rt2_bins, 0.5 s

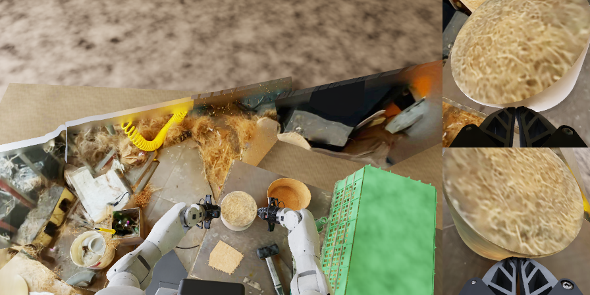R 434 -180 93, 28 57 -77, 93 3 37, 0. L 430 6 92, 33 -55 -77, -93 -3 -37, 0. Camera 59 -8 1447, 46 2 -89, 8 -100 2

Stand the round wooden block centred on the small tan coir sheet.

0 127 136 129 128 128 128 255 128 120 129 128 128 128 255
